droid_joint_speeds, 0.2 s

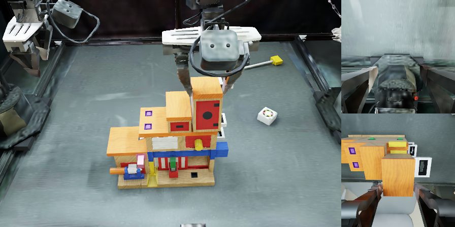R joints 16 16 -25 8 95 -74, -151 -45 246, -14 0 -99, 3 -100 0, 52. L joints -2 -38 37 0 90 -3, -4 317 209, 0 0 -100, -100 0 0, 59. Camera -562 8 586, 72 3 -70, 1 -100 -3

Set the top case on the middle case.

[0.00, 0.00, 0.00, 0.00, 0.00, 0.00, 0.82, 0.00, 0.00, 0.00, 0.00, 0.00, 0.00, 0.02]
